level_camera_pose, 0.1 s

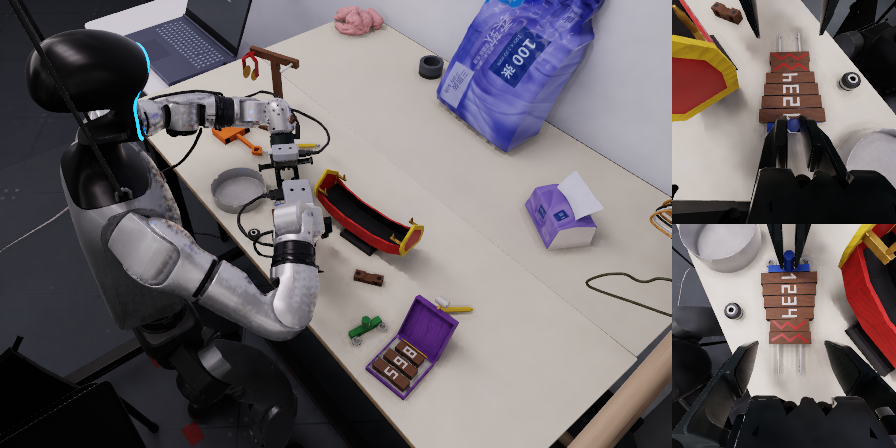R -68 805 685, -12 82 55, 98 1 20, 75. L -93 819 799, 13 73 -67, -98 0 -18, 14. Camera 851, 0 75 66, 100 0 0
R483701421488582555598501520075 L477705450513573433402500482014

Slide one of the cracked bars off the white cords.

R483705422487582555598501520076 L476705450512573433402498481000
